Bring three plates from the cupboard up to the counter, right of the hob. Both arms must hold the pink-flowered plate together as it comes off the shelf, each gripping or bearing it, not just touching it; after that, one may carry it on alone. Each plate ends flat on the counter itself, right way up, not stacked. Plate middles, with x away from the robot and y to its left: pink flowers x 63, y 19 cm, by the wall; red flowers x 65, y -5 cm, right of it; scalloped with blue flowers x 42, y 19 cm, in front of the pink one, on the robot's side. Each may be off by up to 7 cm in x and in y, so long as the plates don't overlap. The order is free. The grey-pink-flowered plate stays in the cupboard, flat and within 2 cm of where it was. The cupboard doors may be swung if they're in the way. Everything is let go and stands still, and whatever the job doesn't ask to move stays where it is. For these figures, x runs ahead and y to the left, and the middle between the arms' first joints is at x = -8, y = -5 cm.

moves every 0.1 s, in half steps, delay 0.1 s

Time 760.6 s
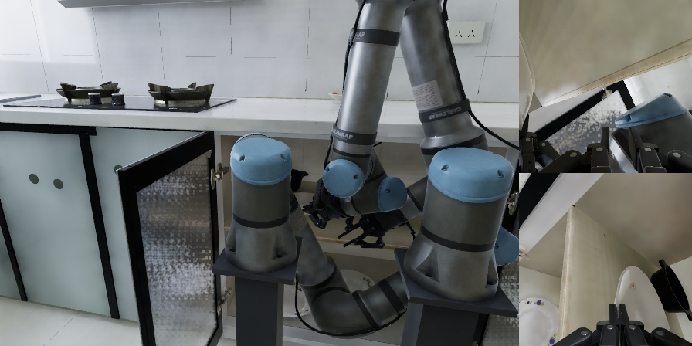C518 R534606475448544573524426562004 L559624450431571515553563444022

L518550453473500462500
L520544460470510465500
L518534473469522469500
L518530479472526472500
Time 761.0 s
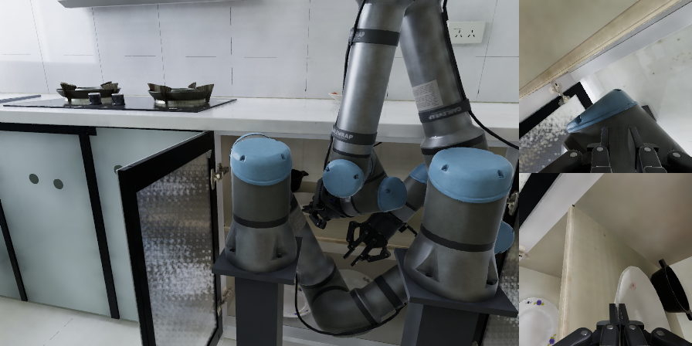C518 R534606475448544573524426562004 L563632443450587503563538432022

L517526486475532477500
L514524489477534480500
L511524492480538483500
L510524493480540486500
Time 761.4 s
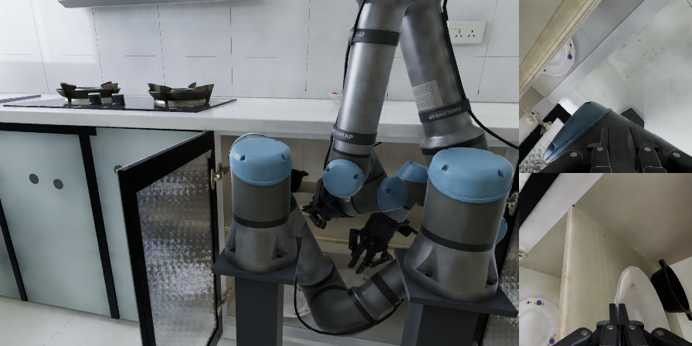C518 R534606475448544573524426562004 L566636440463593498550519415022

L507528496482542490500
L506530497483542492500
L501534501486544497500
L500536503487544501500
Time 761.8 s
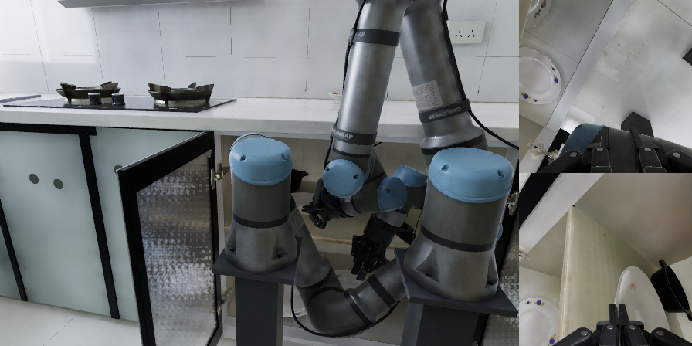C518 R534606475448544573524426562004 L567642440468595497526506404022

L493546507489544511500
L489552508490542518500
L480558511494536528500
L475560514499532533500
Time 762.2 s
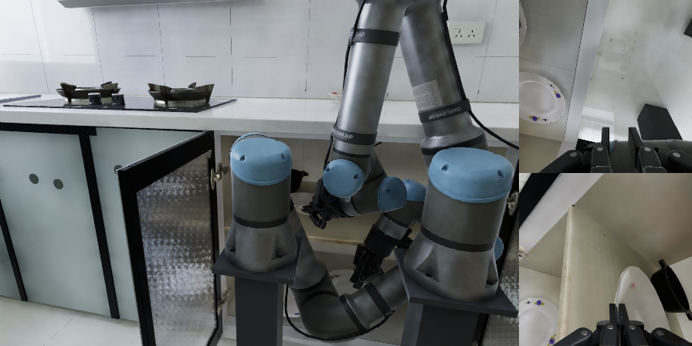C518 R534606475448544573524426562004 L566650441458591501499501400022

L472558517503522537500
L473554518504518538500
L475550517506512540500
L476548518504510538500
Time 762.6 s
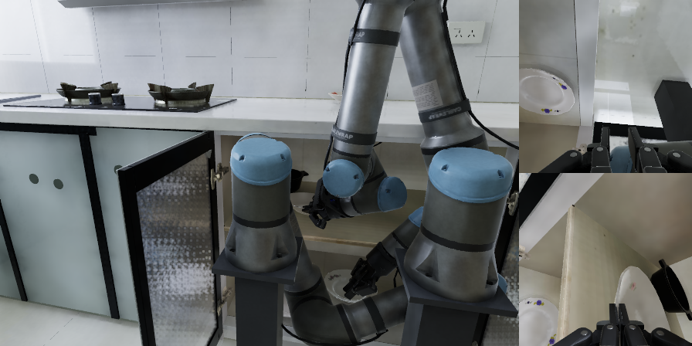C518 R534606475448544573524426562004 L561661445436576510486501401022

L476546521504504541500
L473546524504500541500
L470544524507496541500
L472540523507496538500
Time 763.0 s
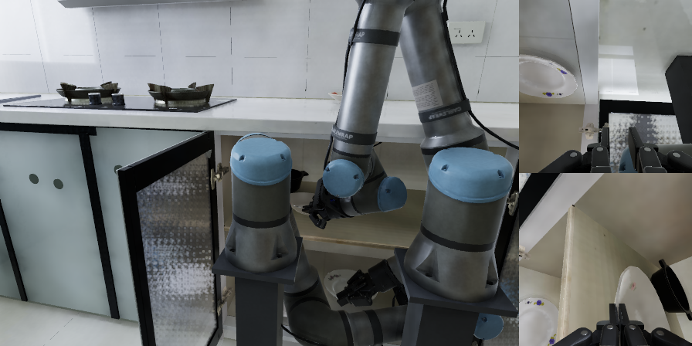C518 R534606475448544573524426562004 L557669448420559512486501401022

L470532521510492538500
L472524520510490538500
L477506514516486535500
L480492509520484531500
